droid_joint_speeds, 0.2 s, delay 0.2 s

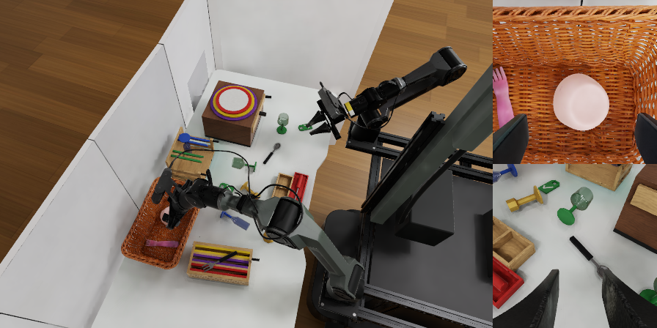R joints 30 37 -2 -5 -1 0, 195 -189 166, 73 46 -51, 57 -82 7, 29. L joints -11 127 -102 8 36 -14, 562 229 125, 52 -1 -86, 1 -100 2, 78. Camera 206 568 1107, 15 -50 -85, -96 -29 0

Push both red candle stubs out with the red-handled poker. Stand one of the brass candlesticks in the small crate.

[-0.70, 0.78, 0.00, -1.97, -0.95, 1.13, 0.72, -0.04, -0.54, 0.85, -0.22, -0.46, 0.15, 0.22]
